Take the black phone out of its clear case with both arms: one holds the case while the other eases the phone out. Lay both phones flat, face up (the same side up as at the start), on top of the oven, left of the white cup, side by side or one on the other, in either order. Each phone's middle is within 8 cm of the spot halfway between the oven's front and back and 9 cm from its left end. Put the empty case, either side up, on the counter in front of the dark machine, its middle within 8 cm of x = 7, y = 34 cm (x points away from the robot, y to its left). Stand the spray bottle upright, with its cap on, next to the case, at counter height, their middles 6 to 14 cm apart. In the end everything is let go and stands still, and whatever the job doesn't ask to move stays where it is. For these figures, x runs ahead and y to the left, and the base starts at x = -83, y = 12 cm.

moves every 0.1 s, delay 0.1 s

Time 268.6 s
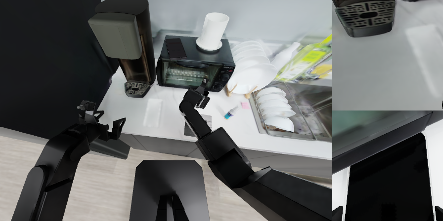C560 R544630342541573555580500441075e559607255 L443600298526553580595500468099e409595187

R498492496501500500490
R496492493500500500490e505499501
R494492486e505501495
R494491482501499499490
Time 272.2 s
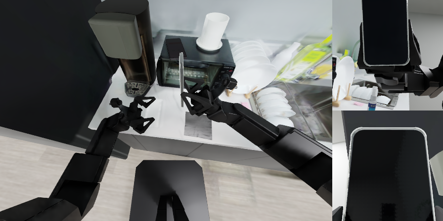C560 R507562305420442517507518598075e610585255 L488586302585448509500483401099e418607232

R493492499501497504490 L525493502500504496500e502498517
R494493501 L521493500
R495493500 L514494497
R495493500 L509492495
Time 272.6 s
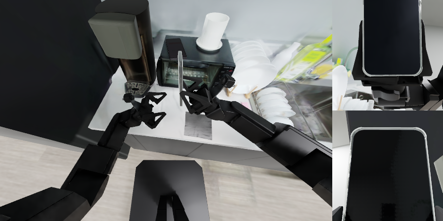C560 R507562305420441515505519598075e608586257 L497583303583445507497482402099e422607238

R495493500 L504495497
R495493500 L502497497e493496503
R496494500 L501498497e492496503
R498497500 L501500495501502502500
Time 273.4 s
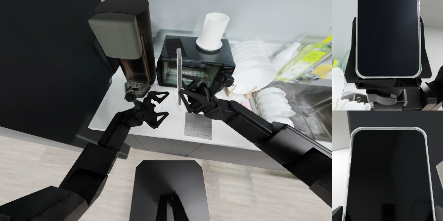C560 R505560305422440514504518598075e607586258 L498582302583445506496482402099e421607239

hold
hold
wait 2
L501494501
L503489502
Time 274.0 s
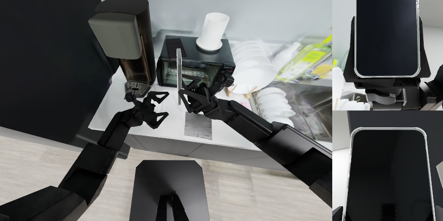C560 R505560305422439514504518598075e607586258 L498582302583445507496482402099e420606239

L505480502
L508475504e489492514
L512478501e494494513
L513482498501502500500
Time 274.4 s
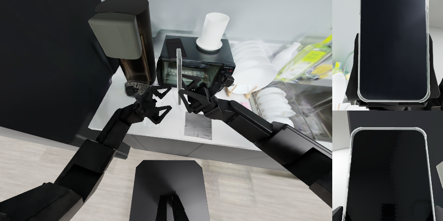C560 R505560305422439514504518598075e607586258 L501574305584446507497483402099e417605243

L511489499
L509492498
L505495500
L503496499
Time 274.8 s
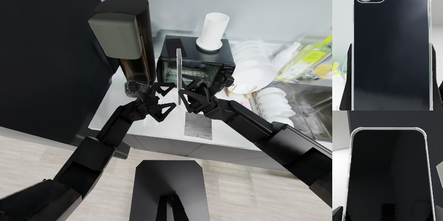C560 R505560305422439514504518598075e607586258 L503572305585447507497482402099e417604245

L503497499500500499461
L503497500499500499461
L502497499500500499476
L502498499
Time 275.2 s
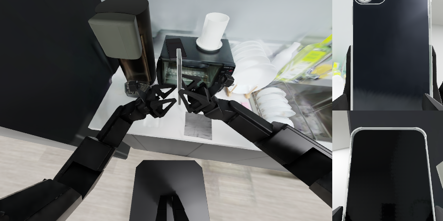C560 R505560305422439514504518598075e607586258 L504571305584447507497482402058e417604245

L502498500
hold
hold
hold
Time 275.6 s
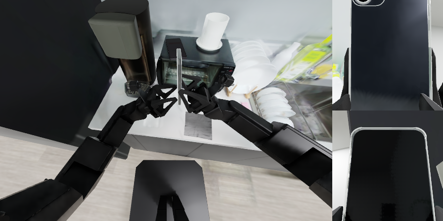C560 R505560305422439514504518598075e607586258 L504571304584446507496482402059e418604245

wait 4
L500500500500501499536
L500500500500500500536
L500502502499500500521
hold
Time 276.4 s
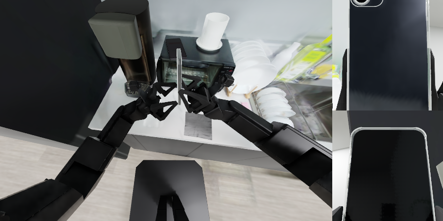C560 R505560305422439514504518598075e607586258 L504571304584446506496482402094e418604245

L499502501
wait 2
L501501501
L503501500
L506500499
L509499498
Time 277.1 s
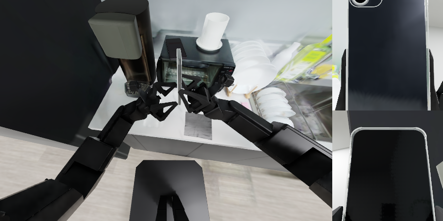C560 R505560305422439514504518598075e607586258 L505570304583445506496482402094e418604246

L509500497
L507500496
L504500497
L503500497
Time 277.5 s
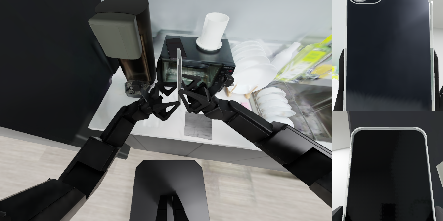C560 R505560305422439514504518598075e607586258 L507570304583445507496482402094e420605246

L503500497500500501466
L503501498500500501466
L502500497500500500480
L502500498500500500486
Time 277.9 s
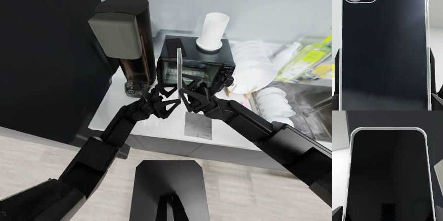C560 R506561306422439515505518598075e607586258 L507570304584446507496482402075e420605246

L502500498500500500486
L502500498500500500486
L502500498
L502500498
L502500498
L502500498
L502500498
L502500498
L502500498
L502500498
L502500499
L502500499
R500499500500500500518 L502500499
R500499500500500500518 L502500499
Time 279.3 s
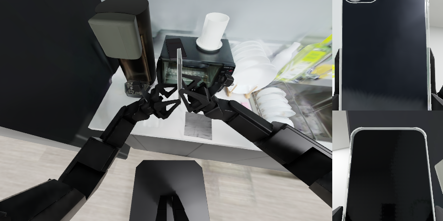C560 R506561306422440515504518598077e607586258 L507571304584446507497482402075e420605245

R500499499500500500514 L501499498
L498497500
L498497500
L498498500
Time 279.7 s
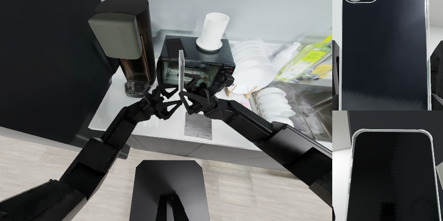C560 R505560305422439514504518598091e607586258 L508571304584446507497481402075e421605245

L498498500
R500498502500500501500 L498498500
R500495502500501503500
R500489503500501507500
R500484503500502510500
R502480505500503514500 L500500500500501502490
R505478505501503516500 L501500500500501504490
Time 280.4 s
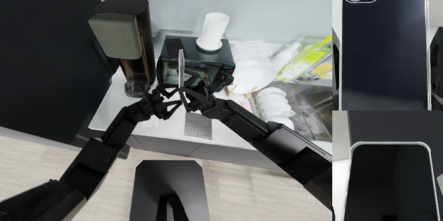C560 R505554307431429515504517598091e603589259 L508571303584446507496481402075e420605245

R506482504500503517500 L501500500501501506490
R509486504500504517500 L501497501501502507490
R510492502500504515500 L501497501501502509490
R511497503499503513500 L502498500502502510490
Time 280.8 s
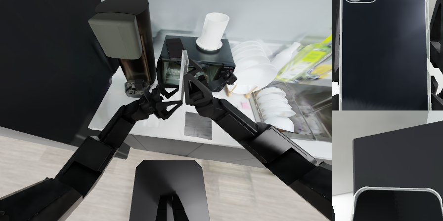C560 R508546307450415515503516599092e596594258 L508571304588454506496480402075e417603247

R511502503499503511500 L503500498501503510490
R510504503499503510500 L504500498501503510490
R511506502499502510500 L503501498502503511490
R511507501500503511500 L503501497501503510490
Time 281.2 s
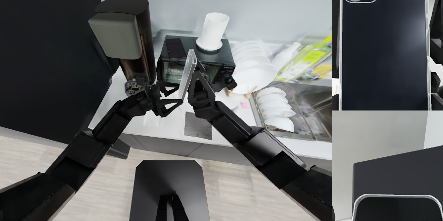C560 R513545307466407517503517599092e592598256 L509571304594466503497481402075e412599251

R512508501500503512500 L503501498501502509490
R513508502499503514500 L503501498501502509490
R513509502499504513500 L503500498501502507490
R512510501499503512500 L502500498501502505490
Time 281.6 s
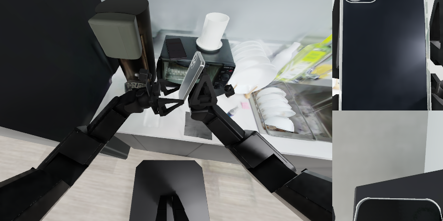C560 R519547306488402516503516599092e586602253 L510572304598479501497482402075e408596255

R510510502498503509500 L501500499500501503490
R508510502498503507500
R506508502499502505500
R503507502499501503500
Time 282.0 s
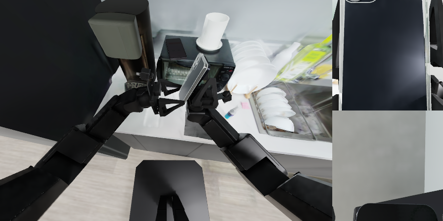C560 R523548306501401516502516599092e582604251 L510572303598482501497481402075e407595256

R502506502
R501505503
R501505502
R501505502
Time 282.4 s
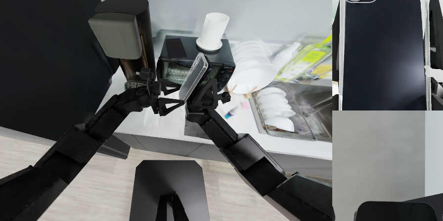C560 R523549306503401516502516599092e581604250 L510572303598482500497482402075e407595256

R500505502
R500504501
R500502501
hold
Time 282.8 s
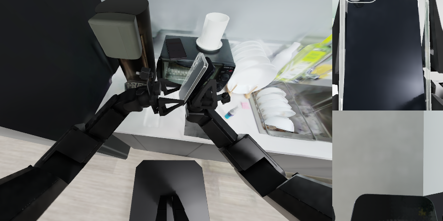C560 R524550306502401517503517599092e581605250 L510572304598482500497482402075e407595256

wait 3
R501501500
R503502499
R503501499
hold
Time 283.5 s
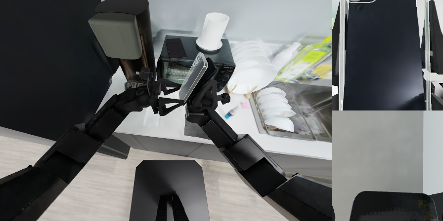C560 R524550306503401517503517599092e581605250 L510572304598482500497482402075e407595256

hold
hold
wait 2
R501500500500500500464
R500500500500500500464
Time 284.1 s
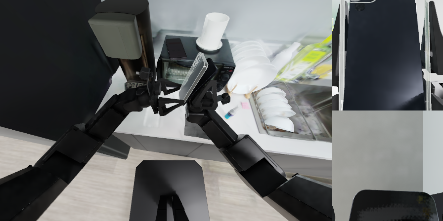C560 R524550306503401517503517599078e581605250 L510572303598482500497482402075e407595256

R500499500500500500478
R500499500500500500486
R500500500500500500485
R500500500500500500485
R501498500
R503497500
R508494501
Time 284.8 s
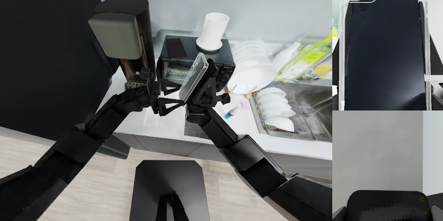C560 R524550306503402517503517598071e582604249 L510572303598482500497482402075e407595256

R513491501
R523492499501501498490
R531494499501501497490
R523498504496503486490 L497504501499497503490
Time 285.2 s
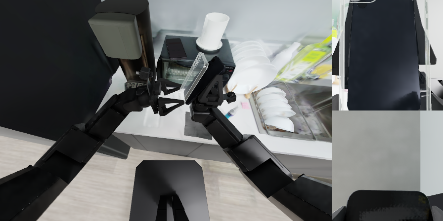C560 R530549307502402519503519598071e587602249 L510571303598482500497482402075e407595256

R511501509492504476490 L493507503499494505490
R504501509491503471490 L483514502499487509490
R499501511490503468490 L475522504498480514490
R496501509490503467490 L470521500498479515490
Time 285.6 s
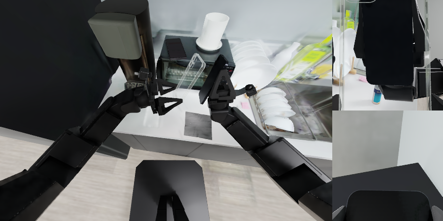C560 R534552314468411534519529594071e604594245 L507576307599492515513480403075e404595251

R496499509490503468490 L471517500499479515490
R496497507490502469490 L472516500499479515490
R495496507491502468490 L472518500499479515490
R495492508492501468490 L472518500498480514490
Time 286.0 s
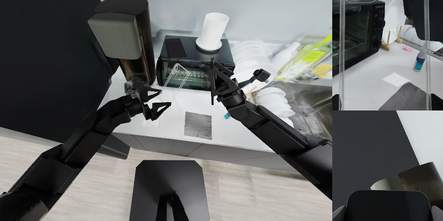C560 R532558321434448554542534584071e620580243 L494586310587516547549485414075e398595236

R494491508492501469490 L472518500497480514490
R493492509492502469490e514471515 L471520498494480514490
R493492508491502469490 L472521496491481512490
R492490510492502470490 L473522494489482511490
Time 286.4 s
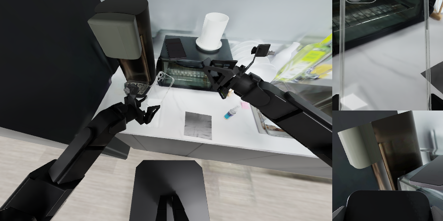C560 R531562328423504564563522574071e627566250 L479597312558542570578496437075e399596224

R491490512493502471490 L472524493487483510490
R486492521495505477490 L469527491485484509490
R480493528496507482490 L467529490482484508490
R469496536496509489490 L466530490480484509490
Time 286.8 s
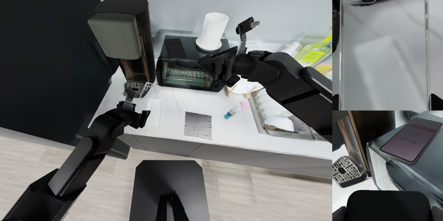C560 R530560337438541567575505566071e624557266 L467605308533566568591496460075e403595218

R470497547498513492490 L466531490480484509490
R468500556499516496490 L468532491481486508490
R465501560501517500490e437510548 L468535492482486507490
R467504563500518501490e435508543 L475533496488489506490
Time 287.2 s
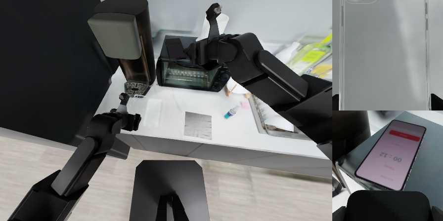C560 R519560358459545579589500546071e604559286 L454616303511585552598499480075e405596217

R472508565498519500490 L485530498492494503490
R481506569498518498490 L492526498495497502490e498499500
R487506570496517498490 L495522498497498501490e497498499
R495511559496515498490 L498517496497500501490
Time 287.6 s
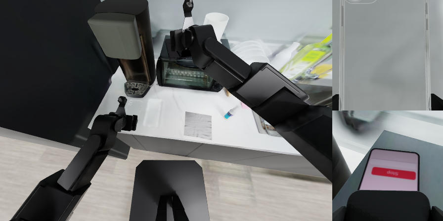C560 R510565383478549584597502524071e581560299 L452623304508587549599499486075e406596217

R499513548497512498490 L495513496497499502490
R502516528497507498490 L496510496
R500513516499503499490 L497508496
R500507508 L497507496498500501518
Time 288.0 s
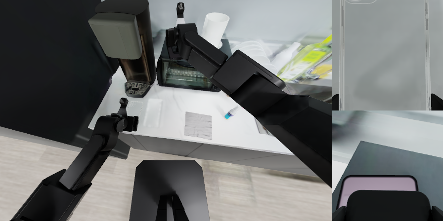C560 R509576395490552585599499512071e568561304 L450629305507588548599500485075e403600218

R497508503 L497507497499500501518e494496501
R495504502 L497507497498499501514e493496502
R495503501 L497506496
R496501500 L499502500
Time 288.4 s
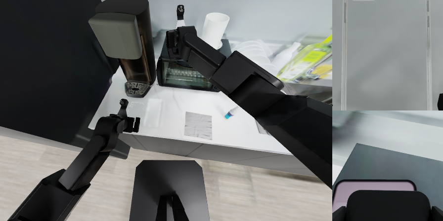C560 R509577396490551586599499512071e568561303 L449630304506588546599501486091e402599219

R497501500
R497501500
R497501500
R497501499
R497501499
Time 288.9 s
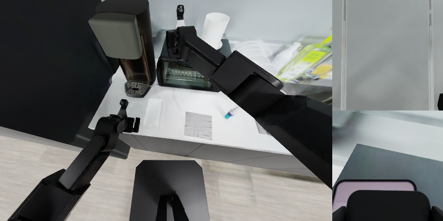C560 R509577397490551586599499512071e567561304 L449631304506588546599500486091e402599219

R497501500
R498501500
hold
hold
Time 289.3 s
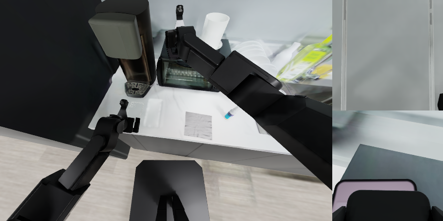C560 R508577397489551586599500513071e567561304 L449631304506589546599500486091e402599219

hold
R501500500500500500519 L500496499
R500500500499500500519 L500491497
R501496500499501500515 L500480493502500500500
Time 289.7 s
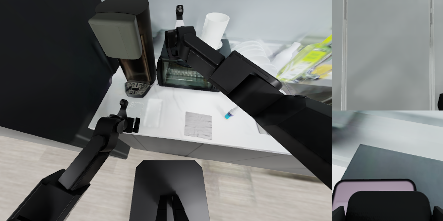C560 R508577397489551586599500513087e567561304 L449631303506589545599500486092e402599218

R501491500 L501469491505500500500
R500479499 L502462478513498499500
R500468498 L503460465519496498500e495489452
R506469482504500500500 L504464452520496497500e499484434
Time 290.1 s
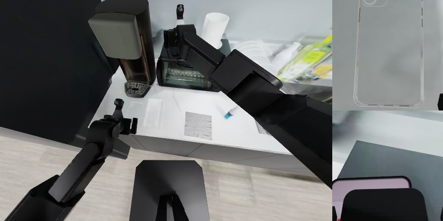C560 R509573395490554583599501512089e569557304 L450617298503583556600502491092e403593211

R509468468507501500500 L505463454522497498500
R515481449508501499500 L505470458517496496500
R518497437507501499500 L505475465514496496500
R514504429506499499500 L504480479510497497500
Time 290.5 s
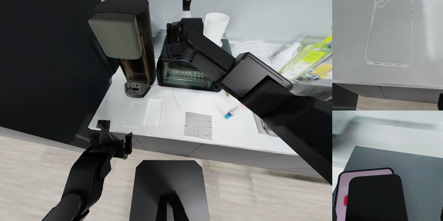C560 R515564379495548588600501505089e577558301 L449604281500561579600504498092e402585186

R514498430506499500500 L504488484504498497500
R514495433506499500500e528512481 L502490495504498498500
R516498434506499500500e526513479 L502492498
R521509436 L502494499
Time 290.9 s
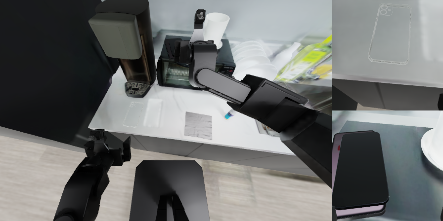C560 R521568356500541591600500500089e586568293 L448607277500558581600502498092e401585180

R526511439502498499500 L502494499
R534512444501500499500e532528455 L502494499
R533520446e533534444 L502494499
R542523449498501503495 L501495499
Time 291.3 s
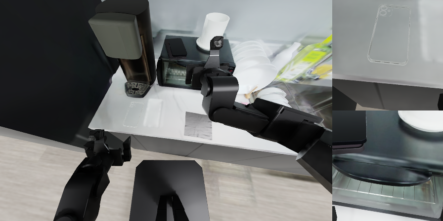C560 R533577330500542591600499501089e599576277 L449606277501558582600501499092e402585179

R547518454499501501495 L500497500
R548518456498500499494e549493442
R544524454496498499500e548489435
R547527452495500501500
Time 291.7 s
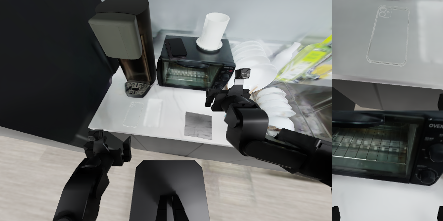C560 R548586315500544590600500500082e614579257 L449606277501558582600501499092e402585179

R549518456498500499500
R548516457498500499494
R548519456496500499494e537450431
R541517470e525456447
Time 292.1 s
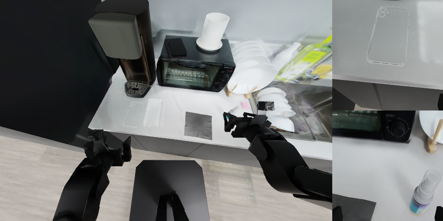C560 R566599296498549587600502501077e630568231 L449605277501558582600501499092e402585179

R535519484499502497500
R520518506
R514518517501501497500
R506513516
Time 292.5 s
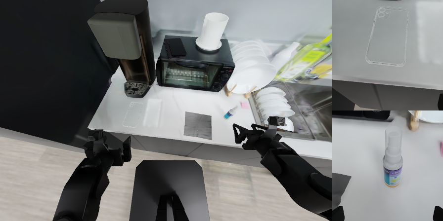C560 R577604291498552586600502501076e638554219 L451602277500558582600501499092e404582178

R504505515
R501499510
R501497506
R500495505
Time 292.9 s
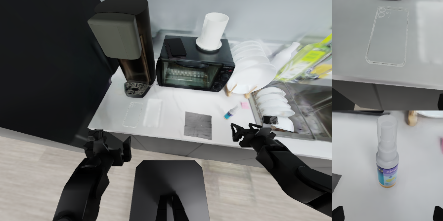C560 R579608293499552586600500501076e637556219 L451602277500558582600501499092e404582178

R500495505
R500494505
R500495505
R500496504
R500497503
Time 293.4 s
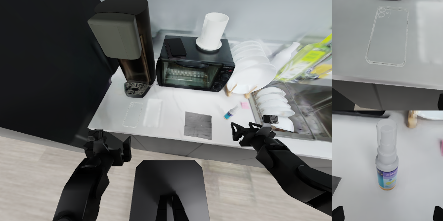C560 R579607294499551586600500501076e637556220 L451602277500558582600501499092e404582178

R500498501
R500498501
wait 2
R500501505
R499504510
R500511521500500499491
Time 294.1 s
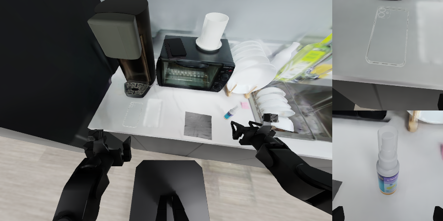C560 R579606296499550587600501501076e637557221 L451602277500558582600501499092e404582178

R500518528499500499491
R502520531500501499493
R502522528
R502521522
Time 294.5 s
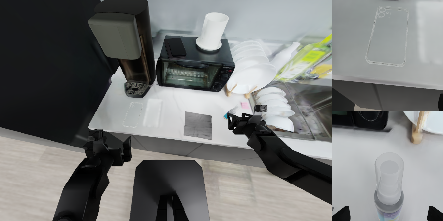C560 R578610308499548588600501501065e634562225 L451602277500558582600501499092e404582178

R503519517
R502515509
R501512505
R499508500
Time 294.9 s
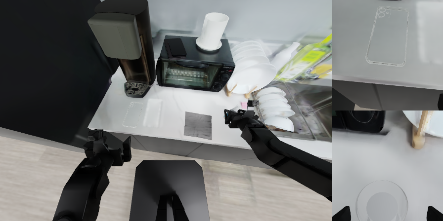C560 R579615315500548588600500500064e632566229 L451602277500558582600501499092e404582178

R498507498
R498506497498500500460
R498506497498500500460
R498505497498499500465
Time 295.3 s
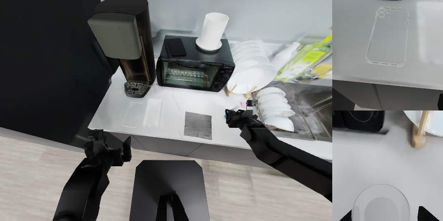C560 R579615316500548587600500500029e631566229 L451602277500558582600501499092e404582178

R498505497498499500485
R499505497498500500486
R500505497498500500486
R500505497
